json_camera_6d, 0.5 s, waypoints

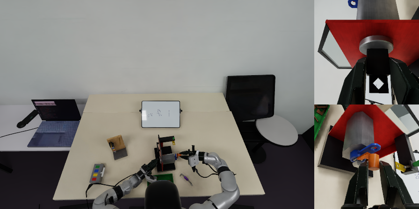R 140 292 903, -89 8 45, -12 -99 -6, 14. L -3 336 921, 75 -51 43, 2 67 75, 26. Camera 1009, -2 -67 -75
{"right": {"position": [0.140, 0.292, 0.903], "rotation": [-0.445, 0.103, -0.890, -0.116, -0.992, -0.056], "gripper": 0.014}, "left": {"position": [-0.003, 0.336, 0.921], "rotation": [0.666, 0.546, -0.509, 0.024, 0.666, 0.745], "gripper": 0.026}}

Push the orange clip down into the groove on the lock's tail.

{"right": {"position": [0.138, 0.298, 0.908], "rotation": [-0.446, 0.101, -0.889, -0.117, -0.992, -0.054], "gripper": 0.000}, "left": {"position": [-0.003, 0.336, 0.921], "rotation": [0.666, 0.546, -0.509, 0.024, 0.666, 0.745], "gripper": 0.000}}
